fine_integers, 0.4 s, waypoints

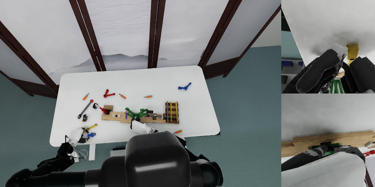R 364 27 25, 63 11 -77, 3 99 16, 0, tips -17 147 181, -14 171 188, -25 143 149, -46 148 144, -68 151 138. L 294 350 12, 13 -66 -74, 98 19 1, 29, tips 44 116 189, 45 185 194, 49 130 149, 69 135 140, 89 138 130. Camera -7 12 1143, 47 -3 -88, -7 -100 0
36350,2655,2549,1044,24561,1867,0,-1747,14742,18142,-1379,17143,18761,-2502,14270,14934,-4636,14761,14362,-6770,15080,13823,29352,35032,1194,15983,19275,-6100,2879,4413,11644,18945,4468,18456,19415,4940,13036,14854,6941,13454,14033,8942,13796,12951

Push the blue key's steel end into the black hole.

36354,2647,2542,1054,24570,1853,0,-1747,14721,18155,-1378,17119,18755,-2499,14271,14929,-4636,14761,14362,-6770,15080,13823,29259,34995,806,15979,19254,-6116,2679,4413,11636,18946,4467,18460,19415,4940,13036,14854,6940,13454,14033,8942,13796,12951
